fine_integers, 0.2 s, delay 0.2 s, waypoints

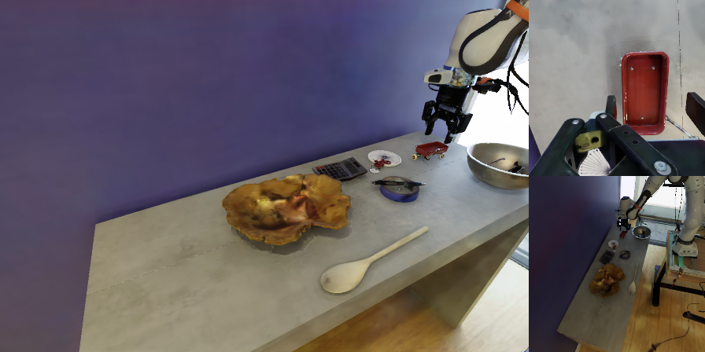R 544 -111 75, 0 -1 -100, -98 19 0, 70. Camera 146 739 442, 74 -39 -54, -49 -87 -4
54354,-11122,7478,19920,-24175,60,6976

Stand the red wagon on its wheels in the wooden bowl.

54482,-11144,4226,19790,-24384,-155,7035
